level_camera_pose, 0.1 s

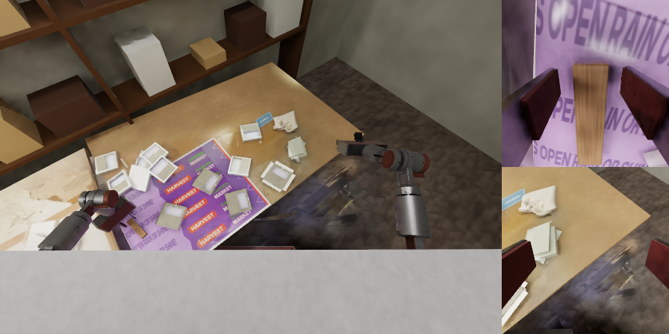R 423 766 541, 0 70 71, 100 1 -1, 84. L -595 1030 270, 0 100 0, 62 0 78, 47. Base. Camera 1057, 0 88 48, 100 0 0
R606692385500570571600501499084 L351758317500600500562500578047 B500500500

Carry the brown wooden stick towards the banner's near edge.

L351760318500600500562500578047
